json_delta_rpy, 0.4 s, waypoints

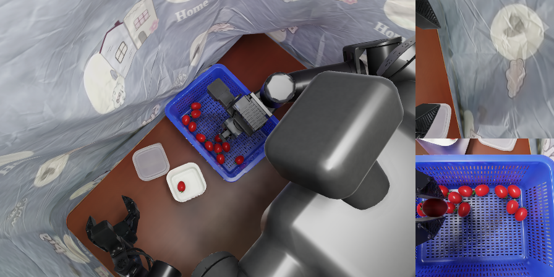R 256 -72 155, 11 9 -99, -10 -99 -10, 26. L 372 342 174, 79 -20 -58, -24 -97 1, 103. Camera 122 172 1273, 15 -16 -98, -73 -68 0

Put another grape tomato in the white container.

{"right": {"position": {"x": -0.8, "y": 52.9, "z": 2.6}, "rotation": {"roll": 1.7, "pitch": 0.2, "yaw": 6.0}, "grip": 0.18}}
